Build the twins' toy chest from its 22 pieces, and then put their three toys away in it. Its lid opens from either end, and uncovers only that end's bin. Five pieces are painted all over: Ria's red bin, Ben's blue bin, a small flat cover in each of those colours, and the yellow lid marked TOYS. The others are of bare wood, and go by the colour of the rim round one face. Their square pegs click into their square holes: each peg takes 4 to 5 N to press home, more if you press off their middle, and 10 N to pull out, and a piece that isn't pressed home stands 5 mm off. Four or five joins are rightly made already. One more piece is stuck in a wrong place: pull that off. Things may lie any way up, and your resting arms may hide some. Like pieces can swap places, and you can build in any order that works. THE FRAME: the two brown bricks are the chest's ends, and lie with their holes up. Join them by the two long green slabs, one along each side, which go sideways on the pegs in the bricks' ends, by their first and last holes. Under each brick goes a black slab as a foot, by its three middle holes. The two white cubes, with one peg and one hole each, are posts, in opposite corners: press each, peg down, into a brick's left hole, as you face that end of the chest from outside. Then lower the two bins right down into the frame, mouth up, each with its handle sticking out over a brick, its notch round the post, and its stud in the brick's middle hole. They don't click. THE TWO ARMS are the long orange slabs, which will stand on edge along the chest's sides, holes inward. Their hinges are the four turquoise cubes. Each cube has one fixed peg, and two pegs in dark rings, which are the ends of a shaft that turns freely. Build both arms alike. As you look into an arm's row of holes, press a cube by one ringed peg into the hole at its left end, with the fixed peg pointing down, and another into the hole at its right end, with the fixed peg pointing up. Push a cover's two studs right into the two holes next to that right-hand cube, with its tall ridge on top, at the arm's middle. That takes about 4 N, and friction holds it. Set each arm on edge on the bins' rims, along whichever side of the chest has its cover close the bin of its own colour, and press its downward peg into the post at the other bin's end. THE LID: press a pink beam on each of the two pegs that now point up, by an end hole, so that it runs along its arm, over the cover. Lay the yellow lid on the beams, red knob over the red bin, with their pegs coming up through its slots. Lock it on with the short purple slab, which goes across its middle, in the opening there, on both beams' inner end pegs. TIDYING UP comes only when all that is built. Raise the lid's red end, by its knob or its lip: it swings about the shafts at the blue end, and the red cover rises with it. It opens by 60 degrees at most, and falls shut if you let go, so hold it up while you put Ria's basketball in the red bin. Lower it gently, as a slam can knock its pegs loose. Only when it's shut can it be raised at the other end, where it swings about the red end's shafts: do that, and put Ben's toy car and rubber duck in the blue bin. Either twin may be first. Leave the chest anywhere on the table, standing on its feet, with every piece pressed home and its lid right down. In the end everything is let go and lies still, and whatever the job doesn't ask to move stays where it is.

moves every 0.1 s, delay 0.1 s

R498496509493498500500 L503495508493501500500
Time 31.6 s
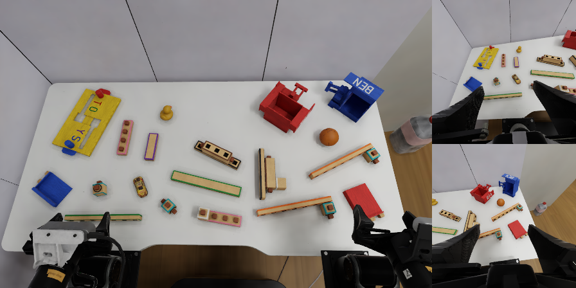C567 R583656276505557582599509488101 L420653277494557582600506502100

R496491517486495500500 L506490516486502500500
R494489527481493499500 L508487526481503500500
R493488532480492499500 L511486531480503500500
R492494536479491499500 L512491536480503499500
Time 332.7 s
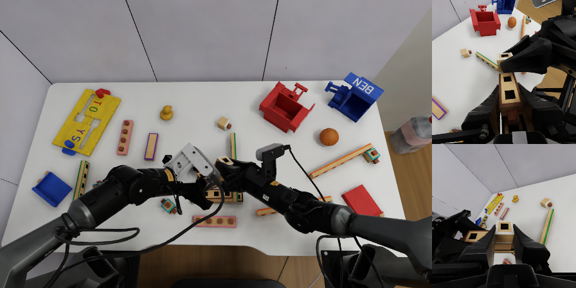C567 R496667308426535558564563544031 L490666300555579528564482425031

L500503497
L500503498
L500503498
L500503497
L500503497
L500503498
L500503498
L500503497
R500499500500500500524 L500503497
R500499500500500500524 L500503497
R500499500500500500520 L500503498
R503508497499500497500
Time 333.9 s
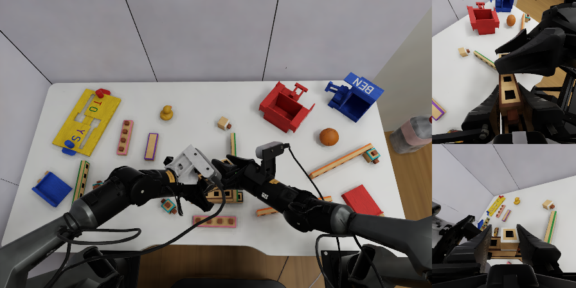C567 R495664309426532559562565543052 L490667299555579526563481425031

R504509496499500496500
R504509496499499496500 L499499501
R504510496500499495500 L498499501
R515504487500499495500 L494507490496502503490
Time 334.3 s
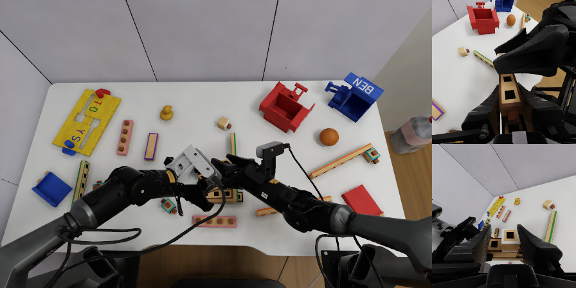C567 R494664310426532559562566542054 L490667299555579526563481425031

R526499478500499495500 L489515479492505506490
R523501479499499495500 L489515480492505505490
R526507496497502494487 L487517474491506506490
R530518512494506491487 L486514473491507505490
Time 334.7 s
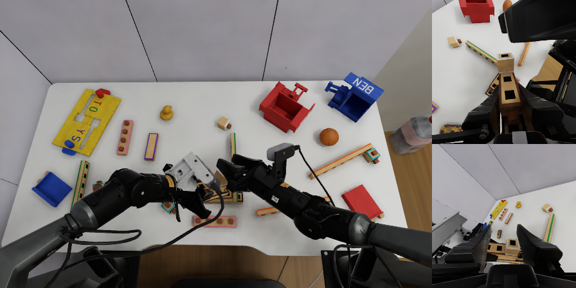C567 R499657307426527561560567543051 L488672293552584517561477424031

R534521519493509491492 L485514471490507506490
R533520522492509491500 L484511468489509505490
R531517526493510492500 L483508467489509505490
R531516528492510493500 L483506466489509504490
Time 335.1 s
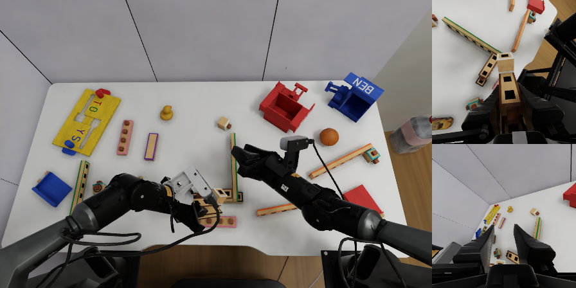C567 R508657316434531569566567533041 L484677283547588502556471422031

R532517527492510493500 L482504466489509504490
R533520526491510493500 L482502466489510503490
R533523524491509493500 L481500466489510503490
R534524523490509493500 L480494469492511501490
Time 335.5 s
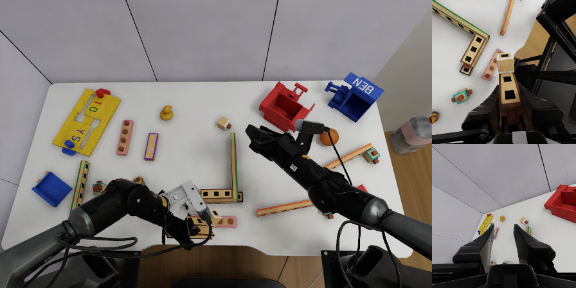C567 R517655328444532577569569522041 L479680271543589485550463421031

R535524522489509493500 L479487473494511499490
R535524521489509493500 L479483476496512498490
R537525520488509493500 L484480493502507497490
R539526518487510493500 L489477510508502496490
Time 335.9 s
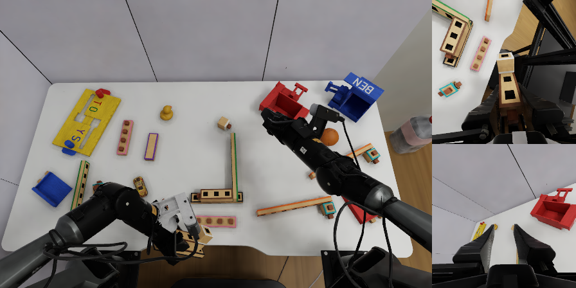C567 R527655339455536581572569509041 L474676263541588474540458419031

R539526517487510493500 L492475523513499495490
R540527515486510494500 L492474531515496496490
R542528513485510494500 L491474534516494498490
R542529512485510495500 L491475535515492499490
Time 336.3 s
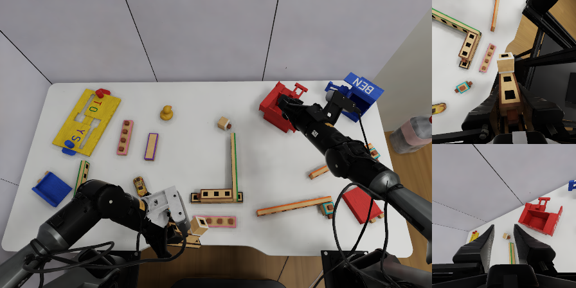C567 R539656348466542584573568495041 L471670269545588485540465415031

R543531509483510495500 L488475537514489500490
R543532508481510495500 L485476538512486501490
R539532504481508495500 L485478535511486501490
R533536501478508495500 L481480536509484502490
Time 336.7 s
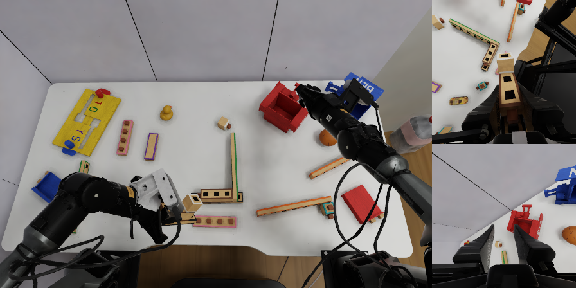C567 R553658355478551583573565479041 L468663280546589502550476417031

R528540498475507495500 L478482538507481502490
R521538494478506495500 L481485530505484502490
R509542489476502493500 L481491530503483502490
R497545486474500492500 L479495533501480502490
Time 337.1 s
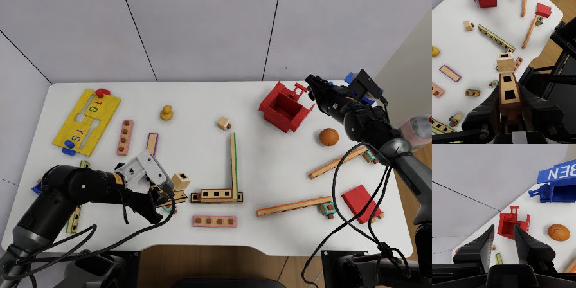C567 R560663358486564576571560463041 L463659290543589515564482425031

R484547483473497491500 L478499538501478501490
R474547478474494490500 L479500540503478500490
R474542477477494490500 L482500536504482500490
R473538475480492490500 L484500535505483499490
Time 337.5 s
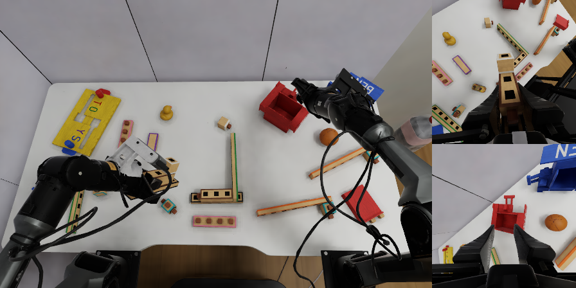C567 R553671356489578562575547454041 L457660299538590522578481441031

R472536473481491490500 L484501535506483499490
R470536472482490490500 L483501537507483498490
R470535470483489489500 L482502537507483498490
R471534468484489489500 L481504536507483498490
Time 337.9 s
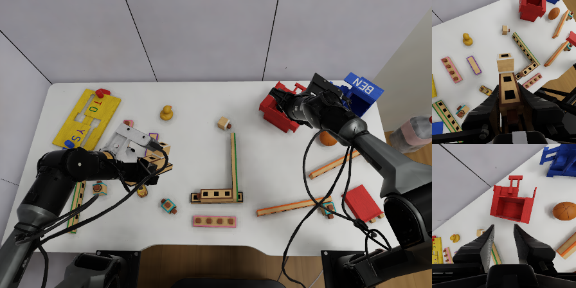C567 R541677352488585551582537457041 L452662309535588532587482454031

R472533467485489489500 L482505534507483498490
R474533466486489489500 L480505533507482498490
R475532465486488489500 L479505533507482497490
R476531465486488488500 L477506532507482497490
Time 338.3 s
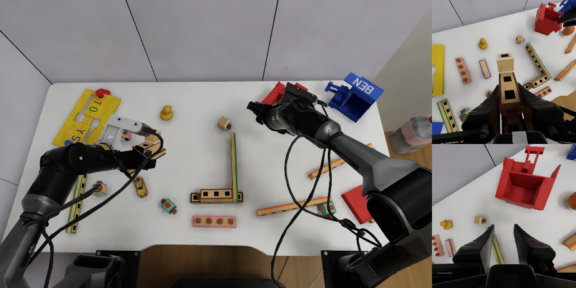C567 R529683345488590542589529465041 L447664319530586542593483468031

R477531463487487488500 L478505529507484498490
R478531461487487488500 L477505526507485499490
R480531461487486487500 L478505523506486499490
R482530460488486487500 L483502516505490499490
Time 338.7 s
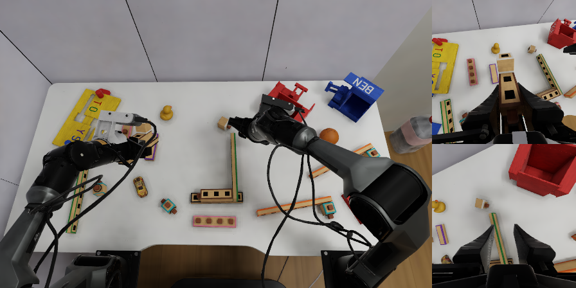C567 R517689336488593534594522475041 L440668327524583551597483482031

R485529460488486487500 L489499510504493499490
R489527462489488488500 L493496506503496500490
R495524468490490489500 L494496505502498501490
R499522471491492490500 L495496504502498501490
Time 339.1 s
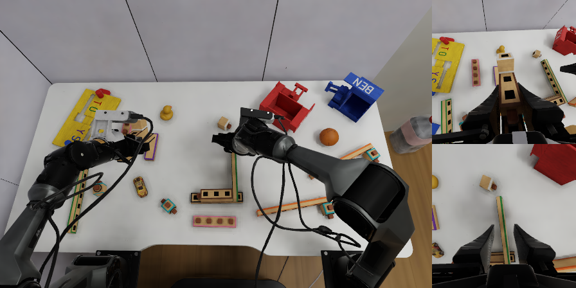C567 R508694328489595528598515487041 L438669329522581554598482488031

R502520473491493490500 L495496504
R505519474492493490500 L494495504502498501490
R507518476492494490500 L494495504503498501490
R509517477492495491500 L494495504503499501490
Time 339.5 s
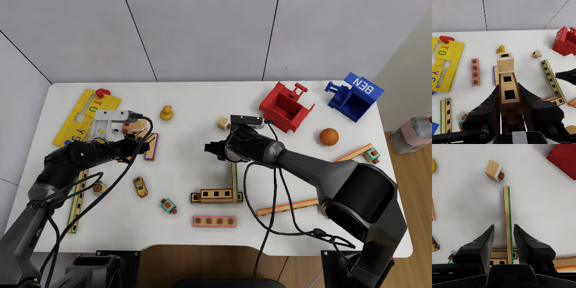C567 R504696324489596525599513493041 L438669329522581554598481488031

R510516479492495491500 L495496504503499501490
R510516479493495491500 L495496504
R510516480493495491500 L494496504
R510516480493496491500 L494495504
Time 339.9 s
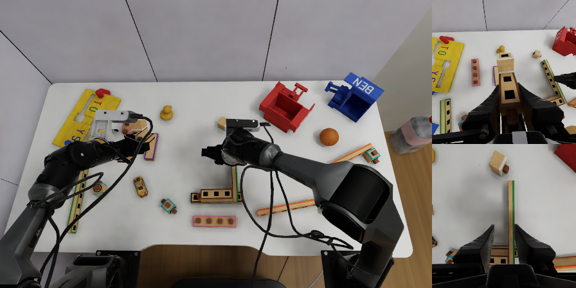C567 R502697321490597524599512496041 L438669329522581554597481488031

R513515483493497491500 L494495504
R515513484493498491500 L495495504
R516512485494498491500 L495495504
R516512486494498492500 L495495504
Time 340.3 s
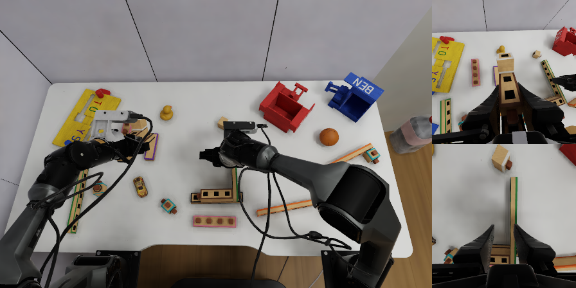C567 R501698320490597523599511498041 L438669329522581554597481488031

R516512486494498492500 L495495504
R516512487494498492500 L495495504
R516512486494498492500 L495496503
R516512486494498492500 L496496503
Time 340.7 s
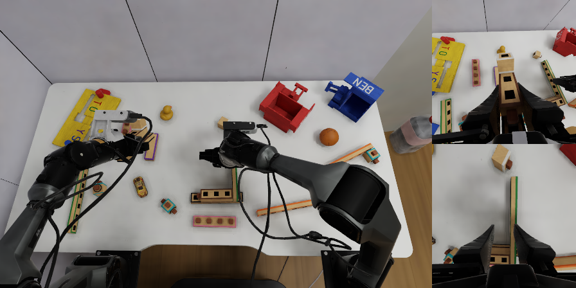C567 R501698320490597523599511498041 L438669330522581554598481489031

R516512487494498492500 L497497502
R516512487494498492500 L498497501
R516512486494499492500 L499497501
R516512487494499492500 L499497501
R516512487494499492500 L499497501
R516512487494499492500 L499497501
R516513486494499492500 L499497501
R517513486494499492500 L499497501
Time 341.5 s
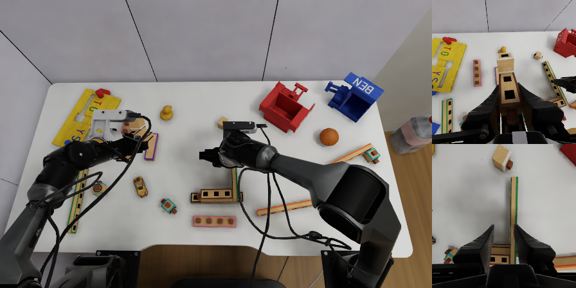C567 R501698320490597522599510498041 L437669330521581555598481489031

R514511488495499493500 L499497501
R513510489495498493500 L499497501
R513510489495498493500 L499498501
R513510489495499494500 L499498501
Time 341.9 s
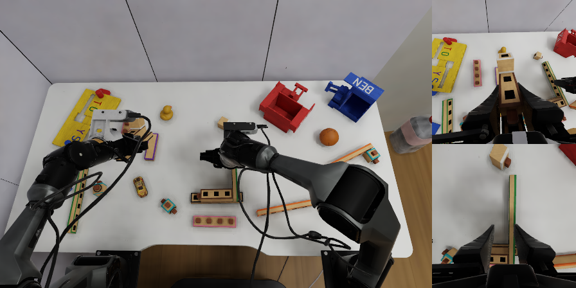C567 R502698319492597521600509498041 L437668330521581555598482489031

R512509490496499495500
R511508490496499495500
R511508490496499495500
R512509490496499494500
R512509490496499494500
R510507492497499496500
R507505494497499497500
R506505494498499497500
R508505493497499496500
R508505493497499496500
R508505494497499496500
R508506493497499496500
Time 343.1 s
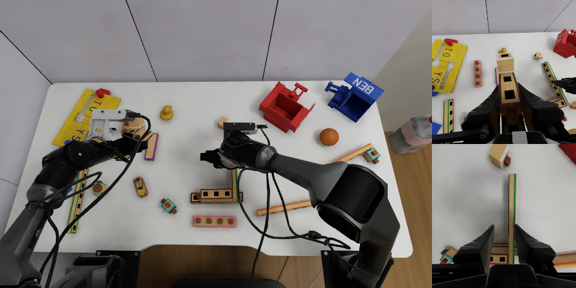C567 R502698319492597521600508498041 L437668330521580556598482489031

R509506493497499496500
R509506493497499496500
R509507493497499496500
R509507492497499496500
R509506492497499496500
R509507493497499496500
R509507493497499496500
R509507493497499496500
R509506492497499496500
R509506492497499496500
R509506493497499496500
R509506493497499496500
R509506493497499496500
R509506493497500496500
R508506493497500496500
R507506494498500497500
R507506494498500497500
R507506494498500497500
R506505495498500497500
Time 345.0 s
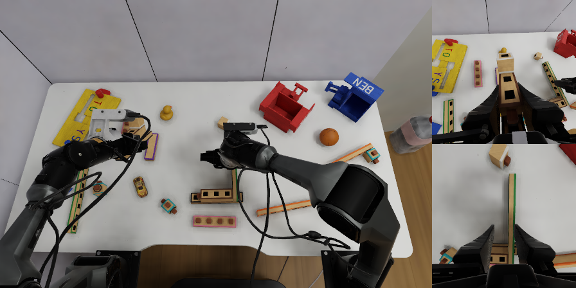C567 R502699319493598521600508498041 L437668330521580556598482489031

R506504495498500497500
R505504496498499498500
R505504496
R505503496
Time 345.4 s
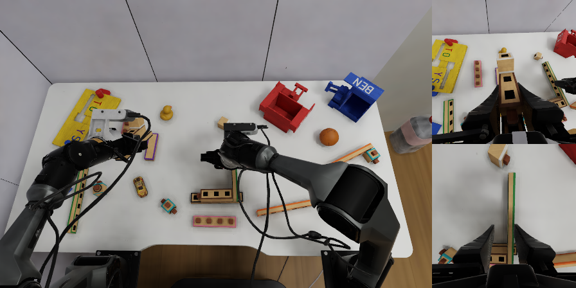C567 R503699319493598520600507499041 L437668330521580556598482489031

R504503497
R504503497
R504503497
R508511498498499497500
R510518499498499496500
R512522500498498496500
R512521501498498496500
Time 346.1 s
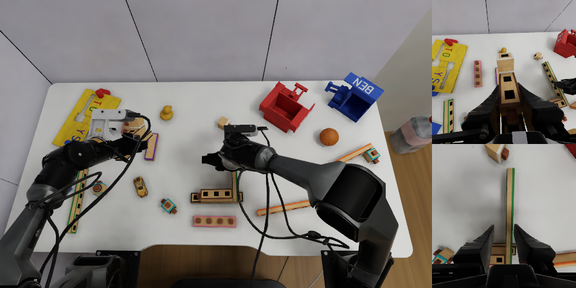C567 R504702318495598518600505499041 L437668330521580556598482489031

R508514503
R505511503
R503511503
R503512503
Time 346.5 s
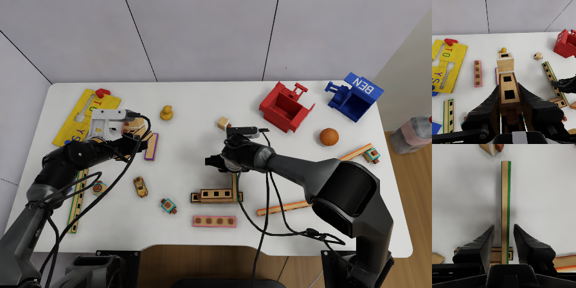C567 R506706318497599517600503500041 L437668330521580556598482489031

R503512503
R504512503
R503512503
R504509503501499499460
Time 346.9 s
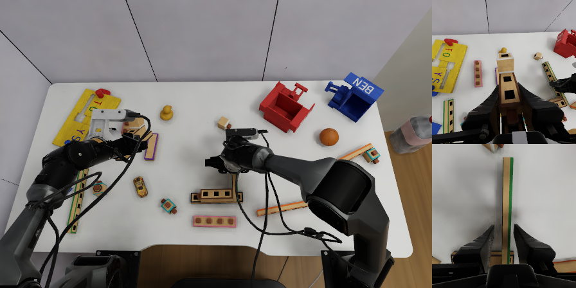C567 R506709318497599517600503500041 L437668330521580556598482489031

R504506502500500499460
R503504501500500499475
R503503501500500500486
R503503501500500500486
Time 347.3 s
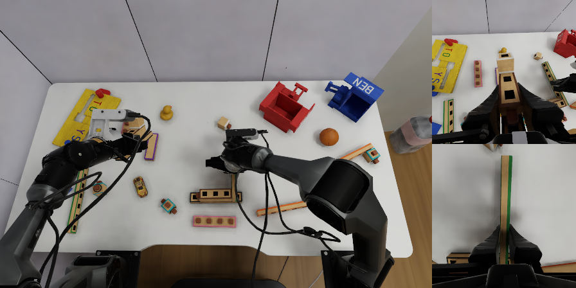C567 R506710319497598517600503501016 L437668330521580556598482489031

R503504501500500499486
R503504501
R503503501
R503503501
R503504501
R503504501
R503503501
R503503501
R503504501
R503503501
R503503501
R503503501
R503503501
R503504501
R502503501
R502503501
R502503501
R502503501
R502503501
R502503501
R502503501
R502503501
R502502501
R503489500500501501490 L509494501501505502490
R504477499499503503490 L517487503503510503490
R508479497497508507490 L526478504506514504490
R509483494496513511490 L532473504508517504490
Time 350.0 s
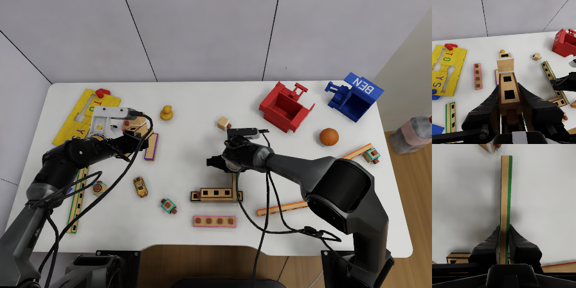C567 R507709319497598517600503499016 L439665331522579557597485484031

R505487493496512511490 L526478503506514503490
R504490493497512512490 L526476503507514503490
R502489495498514514490 L527474503507515503490
R501489496499513513490 L526475502507513503490
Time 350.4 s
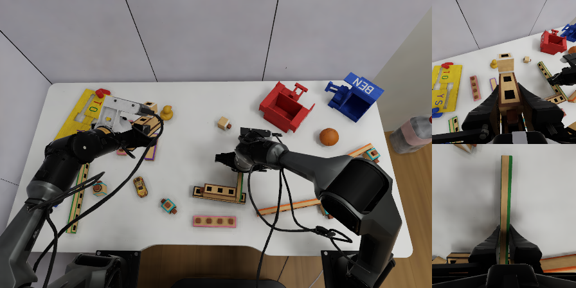C567 R512708317491599512598510486016 L447657334528575559594490467031

R503488497499514513490 L527473501508514503490
R505489496499515513490 L528472500508514503490
R506489496499514512490 L526473499508513503490
R507488496499515512490 L527471497509513503490
